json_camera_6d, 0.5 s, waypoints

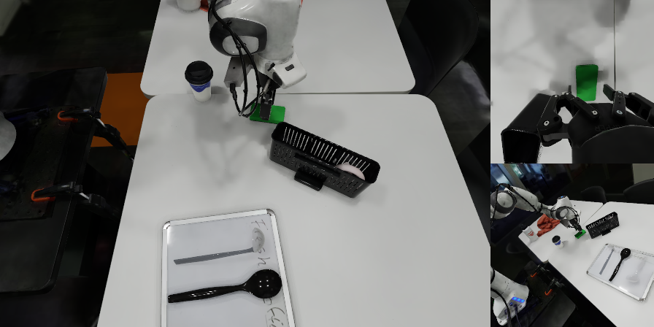R 65 -164 777, 0 43 90, 20 -88 42, 78. Camera 666, -1 -45 -89
{"arm": {"position": [0.065, -0.164, 0.777], "rotation": [-0.979, -0.180, 0.091, 0.202, -0.884, 0.421], "gripper": 0.078}}

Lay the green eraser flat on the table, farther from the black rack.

{"arm": {"position": [0.069, -0.154, 0.804], "rotation": [-0.983, -0.163, 0.087, 0.184, -0.879, 0.440], "gripper": 0.078}}
